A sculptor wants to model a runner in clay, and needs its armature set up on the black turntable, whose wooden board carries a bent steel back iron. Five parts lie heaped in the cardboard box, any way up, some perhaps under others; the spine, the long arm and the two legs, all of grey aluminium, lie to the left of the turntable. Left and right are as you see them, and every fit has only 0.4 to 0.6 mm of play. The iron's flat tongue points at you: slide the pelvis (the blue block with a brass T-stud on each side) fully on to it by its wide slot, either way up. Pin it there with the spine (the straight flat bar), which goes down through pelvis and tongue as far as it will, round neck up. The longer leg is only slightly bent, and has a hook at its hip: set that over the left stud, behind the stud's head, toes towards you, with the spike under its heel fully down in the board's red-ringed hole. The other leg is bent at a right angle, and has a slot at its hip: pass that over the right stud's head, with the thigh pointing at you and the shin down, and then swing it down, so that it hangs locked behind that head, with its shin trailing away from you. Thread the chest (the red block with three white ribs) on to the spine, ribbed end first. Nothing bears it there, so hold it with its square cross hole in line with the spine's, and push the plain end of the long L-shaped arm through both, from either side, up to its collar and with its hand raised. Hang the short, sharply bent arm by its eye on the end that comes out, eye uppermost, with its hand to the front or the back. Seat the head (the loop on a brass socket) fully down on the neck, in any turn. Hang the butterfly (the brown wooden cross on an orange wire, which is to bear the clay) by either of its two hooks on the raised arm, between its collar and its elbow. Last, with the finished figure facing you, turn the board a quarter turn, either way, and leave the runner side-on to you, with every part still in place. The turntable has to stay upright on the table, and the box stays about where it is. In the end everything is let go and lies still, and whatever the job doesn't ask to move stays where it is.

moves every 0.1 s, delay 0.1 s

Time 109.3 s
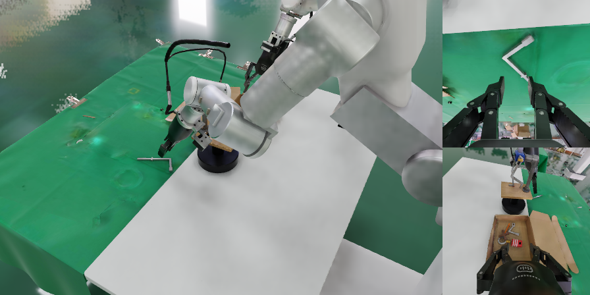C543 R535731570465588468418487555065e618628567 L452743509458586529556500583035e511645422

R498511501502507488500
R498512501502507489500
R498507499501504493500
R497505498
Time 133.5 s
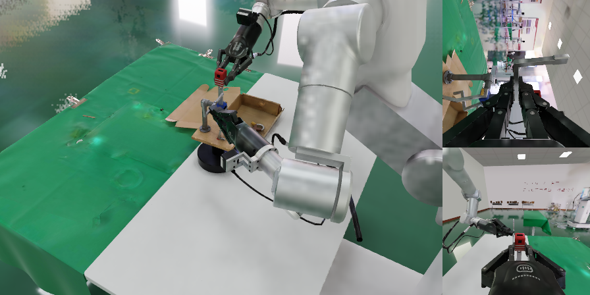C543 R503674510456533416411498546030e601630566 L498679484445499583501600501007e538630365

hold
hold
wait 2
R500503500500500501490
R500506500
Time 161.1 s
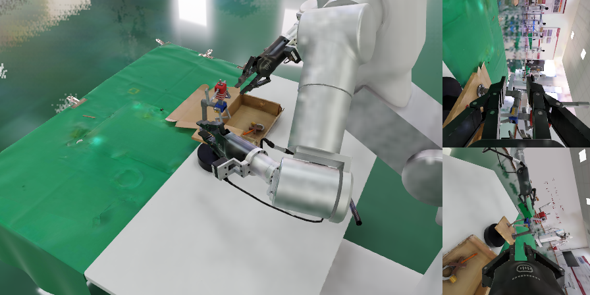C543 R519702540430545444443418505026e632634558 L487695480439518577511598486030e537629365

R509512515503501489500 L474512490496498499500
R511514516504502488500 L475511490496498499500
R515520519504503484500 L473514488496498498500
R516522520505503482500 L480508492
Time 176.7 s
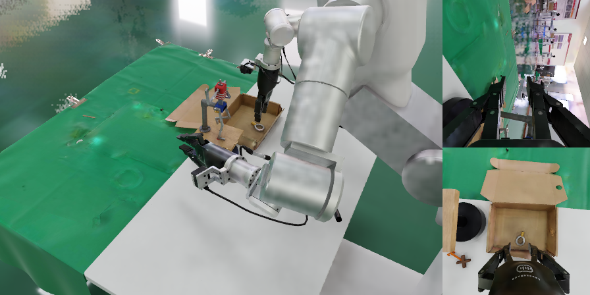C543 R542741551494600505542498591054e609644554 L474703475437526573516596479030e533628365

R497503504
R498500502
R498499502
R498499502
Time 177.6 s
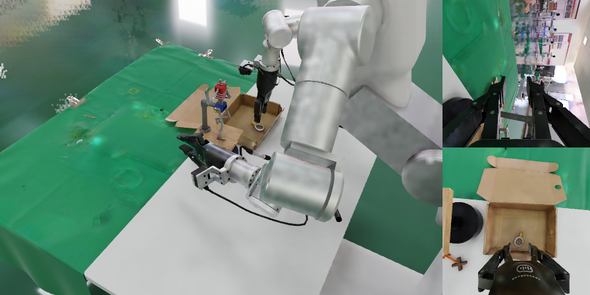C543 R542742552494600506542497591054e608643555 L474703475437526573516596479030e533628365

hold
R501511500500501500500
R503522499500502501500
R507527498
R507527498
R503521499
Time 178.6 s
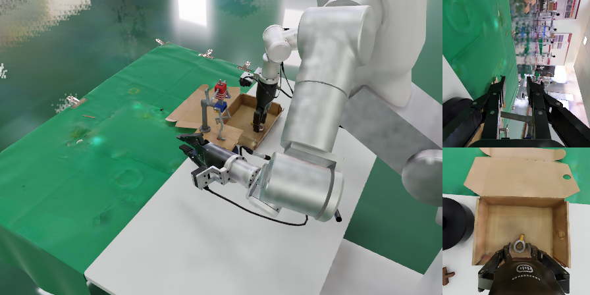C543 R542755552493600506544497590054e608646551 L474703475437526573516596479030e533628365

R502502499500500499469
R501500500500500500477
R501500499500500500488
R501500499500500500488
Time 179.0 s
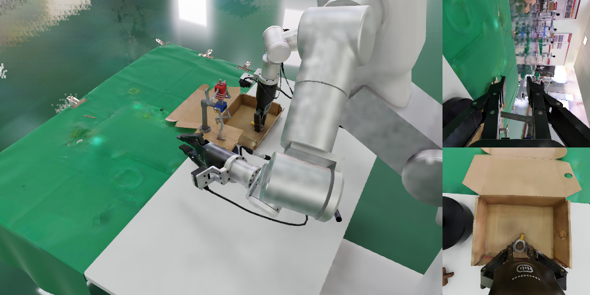C543 R542755552494600506543497590036e608646551 L474703475437526573516596479030e533628365

R501500500500500500488
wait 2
R500491500
R500482500
R498473501
R497467502
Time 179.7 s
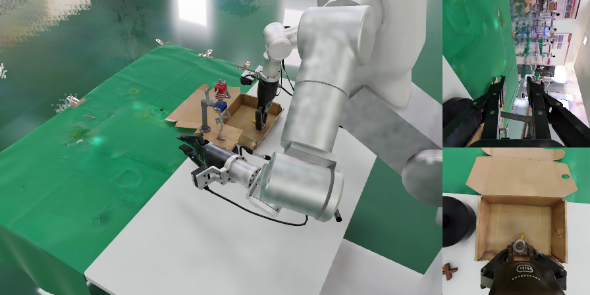C543 R543751551494600506543497590036e608645552 L474703475437526573516596479030e533628365

R496478502
R496492502
hold
hold
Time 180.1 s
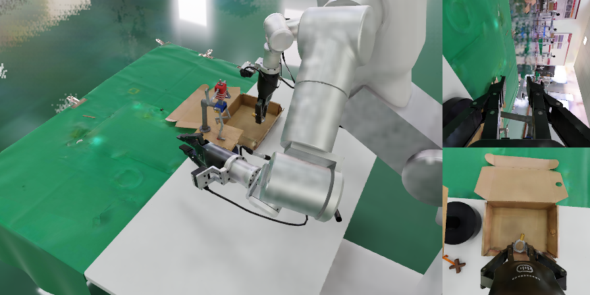C543 R542744552494600506543497590036e609643554 L474703475437526573516596479030e533628365

R497493496496503501490
R494487492492506503490
R489480492490509505490
R488477489488510506490
R487474487487510506490
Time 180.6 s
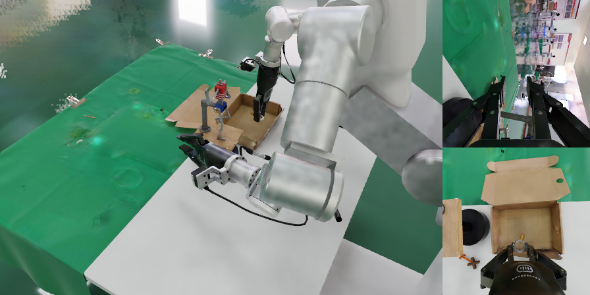C543 R540738547489599494551511585036e611642556 L474703475437526573516596479030e533628365

R487472488486511506490
R486469487486511506490e511488511
R487468488487511506490e512487510
R486466489487511506490
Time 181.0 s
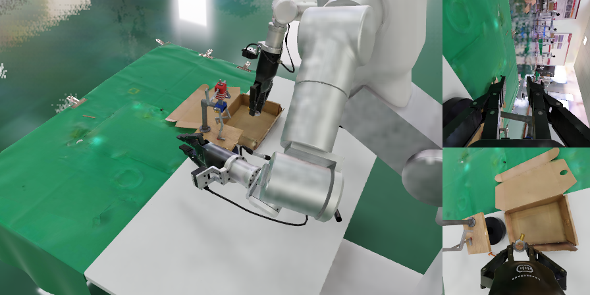C543 R534726540479595475562532572036e616638559 L474703475437526573516596479030e533628365

R485465487486511506490
R486465487486511505490
R486464487486511505490
R486463487486510505490
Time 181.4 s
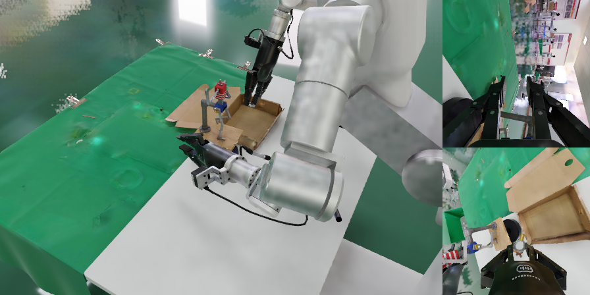C543 R528711533467586461568551553036e620636560 L474703475437526573516596479030e533628365

R487463486485510505490
R487462486485510505490e513494501
R487463487485510504490e514495500
R488463487485510504490
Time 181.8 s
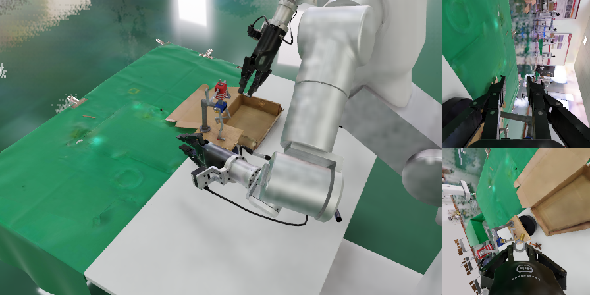C543 R522695527455573448570565529036e625634560 L474703475437526573516596479030e533628365

R488463486484510504490
R489465487484509503490
R488466488484509503490
R487466487484509503490
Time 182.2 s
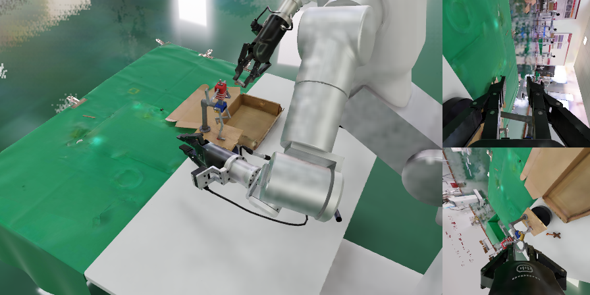C543 R517679521444557440569572504036e629635559 L474703475437526573516596479030e533628365

R488467487483508502490
R489469488483508502490
R488472490483509502490
R489475490483509501490
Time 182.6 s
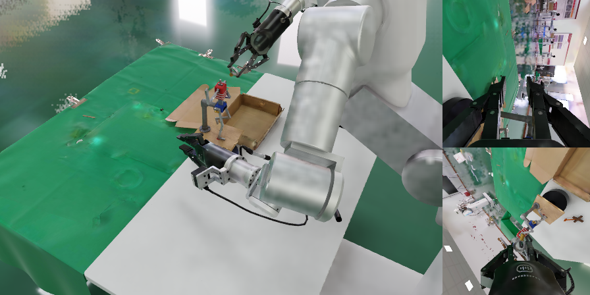C543 R512665516435540435566572478036e631637555 L474703475437526573516596479030e533628365

R490476490483509501490
R490479491483509501490
R490482492483509500490
R491485493483509499490
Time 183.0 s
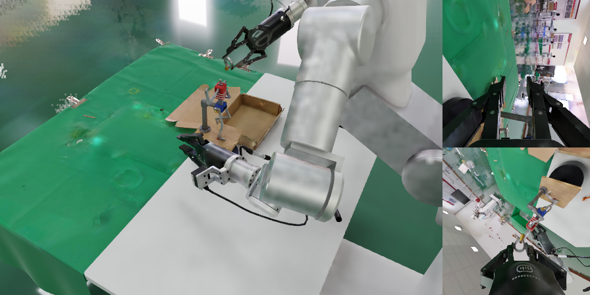C543 R508656512426523437560564453036e635641548 L474703475437526573516596479030e533628365

R491487494483509499490
R492492494483510499490
R493494495484511499490
R495498495485511498490e518502476
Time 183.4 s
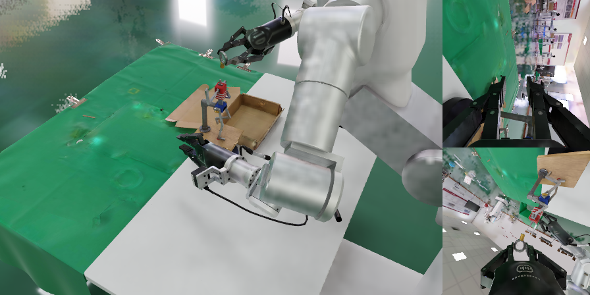C543 R504651511418510444553550431036e638645539 L474703475437526573516596479030e533628365

R495500497486511498490e518500477
R498506496488510497490
R499507496490509497490
R500509497494505498490
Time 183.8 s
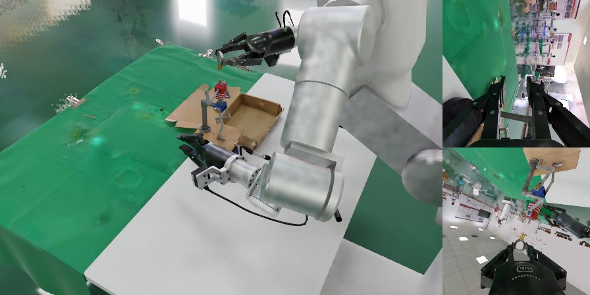C543 R502651510410503456542535416036e644646530 L474703475437526573516596479030e533628365

R501509498498502499490
R500509501
R500509501
R500510500
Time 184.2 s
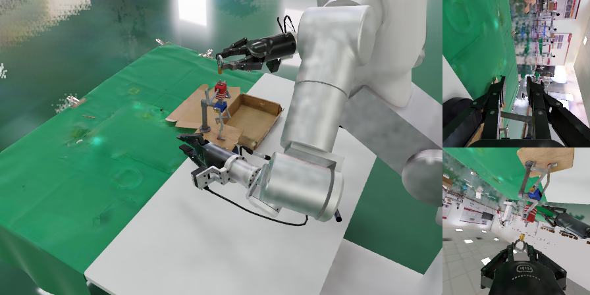C543 R502654510409503459540532414036e645647526 L474703475437526573516596479030e533628365

R500508500499501500490
R500505500
R500502500
hold
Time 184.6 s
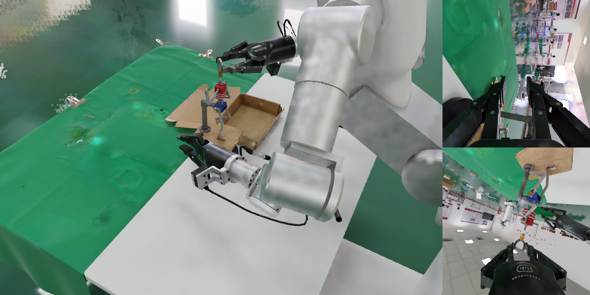C543 R502656510409502459539531414036e645647524 L474703475437526573516596479030e533628365

hold
R500502500
R500503500
R500503500
R500503499
R500504499
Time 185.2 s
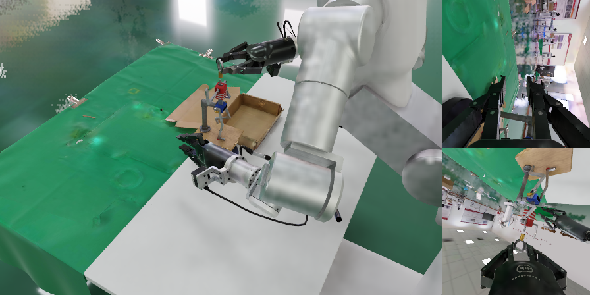C543 R502657510409503459539531414036e645647524 L474703475437526573516596479030e533628365

R500504500
R500503500
hold
hold
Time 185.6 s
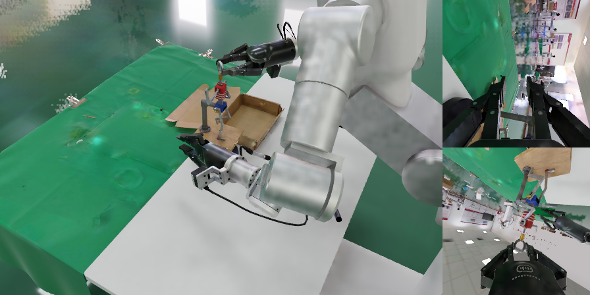C543 R502658510409503459539531413036e645648523 L474703475437526573516596479030e533628365

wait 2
R500501500
R500503500
R500504500
R500503500
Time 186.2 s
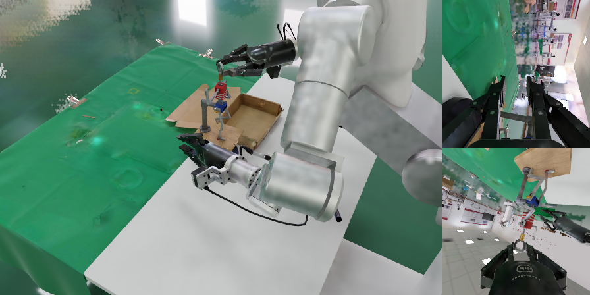C543 R502659510409502459539531414036e644648523 L474703475437526573516596479030e533628365

R500503501
R500502501
hold
hold
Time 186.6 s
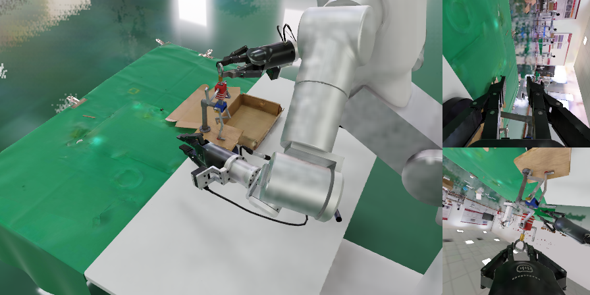C543 R502660510409503459539531413036e644648523 L474703475437526573516596479030e533628365

hold
R500502500
R500505500
R500507500
R500507500
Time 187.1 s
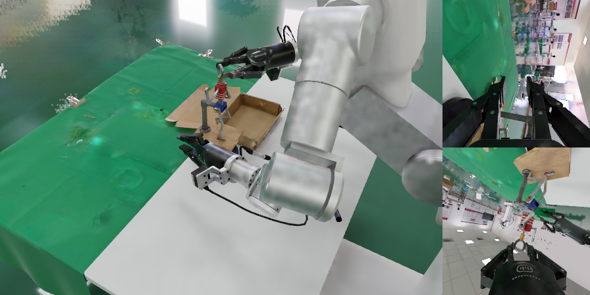C543 R502661510409502459539531414036e644649522 L474703475437526573516596479030e533628365

R500506500
R500505500
R500503500
hold
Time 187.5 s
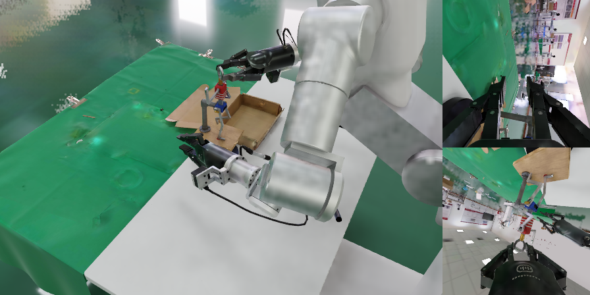C543 R502663510409502459539531413036e643649521 L474703475437526573516596479030e533628365

hold
hold
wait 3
R500501500500500500515 L505506494500495498538
R500500500500500500515 L511511488500491495538
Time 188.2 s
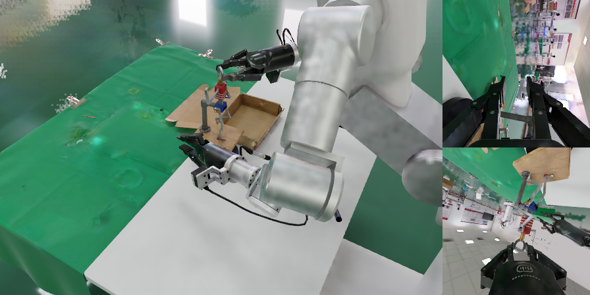C543 R502663510409502459539531413038e644649521 L474703474435527571516596479040e535628365

R513499506500500500512 L518518486499489491528
R526498511 L518520484497488489510
R531511508503501498481 L517519488496489489500
R529521502505501495481 L514517492496491490500
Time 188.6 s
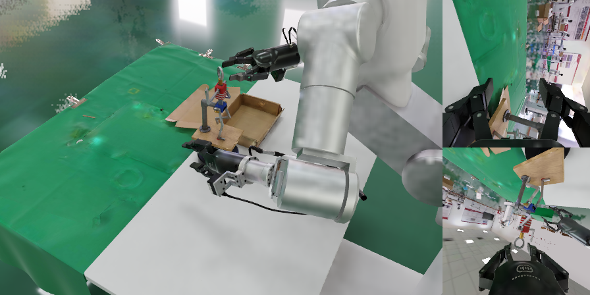C543 R508664512409503460539532414047e647647521 L480711468430538560531593478068e541630364

R525520498504500495486 L510513495496493491500
R519523494504500496500 L509511497496494491500
R515529490504500495500 L509510499496495491500
R514532488504501494500 L509511500496495491500
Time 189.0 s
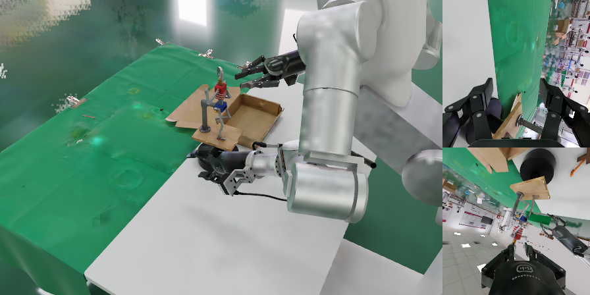C543 R517674511409511460541535416031e653643518 L484718465430552549546585475068e544632365

R509520492503501496500 L504505502498497494500
R509519490502501496500 L504503504498498494500
R510525488503500495500 L507508501496498491500
R513530485503500494500e508494494 L508508503497498490500
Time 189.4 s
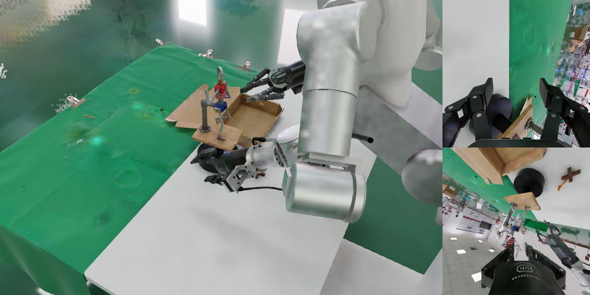C543 R521684507410520462543536417031e656641514 L488722464435563543557577472068e544634366

R508519491502501496500 L504503504498499495500
R509521489502500495500 L507504504498499493500
R511526488504500495500 L515510504497499488500
R512525486503500495500 L511505507498499490500
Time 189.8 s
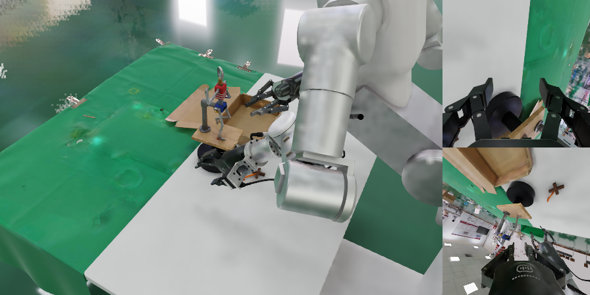C543 R525695503411528464545537419031e658639512 L492727464444573538568567470068e540635368

R512527487502501494500 L515507507498500488500
R512529487503500494500 L525511508497501484500
R508517491501500496500 L526508510499502484500
R503504497 L527507512500502484500
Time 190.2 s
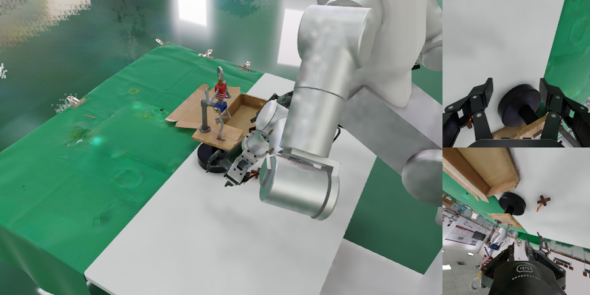C543 R530706498414537465548537420031e659638508 L503731466461586534581550467068e533636371

L516504507500502490500
R499498500 L515502508502502491500
R499498500 L527505509502502487500
R499498500 L519504507501502490500
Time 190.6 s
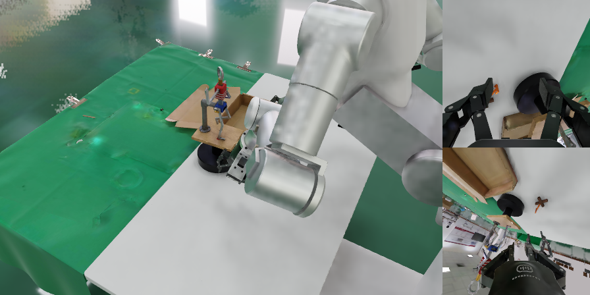C543 R530707497414538465548536420031e659638508 L513733470480591536588533466068e527634373

L518503510503501490500
L526505512504501488500
L520504509504501491500
L519504512505500490500
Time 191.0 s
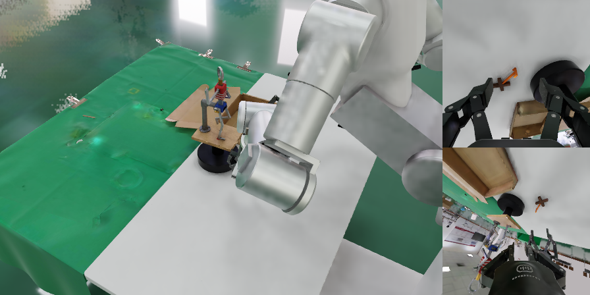C543 R530706497414537465548536420031e659638508 L524734474496591541592520465068e524633374

L523506515507499488500
L516505512506499492500e501500500
L511508508505498495500
L511509512507497495500
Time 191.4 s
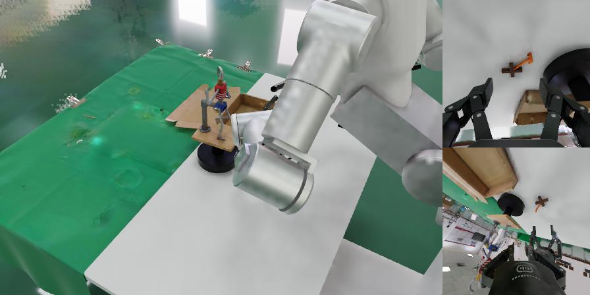C543 R530706497414537465548536420031e659638508 L532736480507587549594511467068e523632374

L511509512507497495500
L507508504503498497500
L504508504501499499500
L503507506502500499500
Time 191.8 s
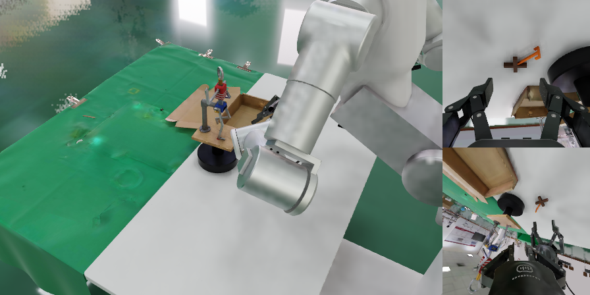C543 R530706497414537465548536420031e659638508 L535738483510583556595508471068e525633374

L503507506
L501508504
L502506505
L502506505501499500500
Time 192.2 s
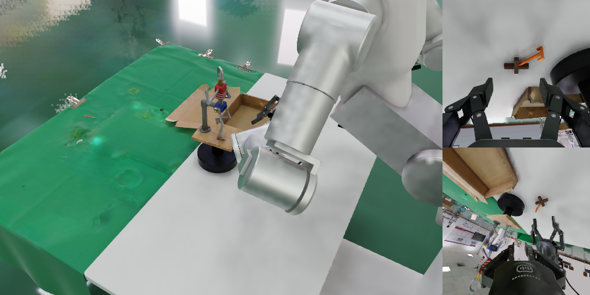C543 R530706497414537465548536420031e659638508 L536741485511582557595508471068e525635375

L501506505
L502504503
L501502502
L500501501
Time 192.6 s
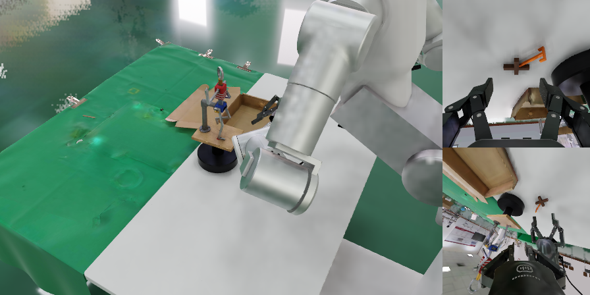C543 R530706497414537465548536420031e659638508 L536743487510581558596508472068e526637376

L500500500
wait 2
L501509507
L502516512501501500500
L502513509
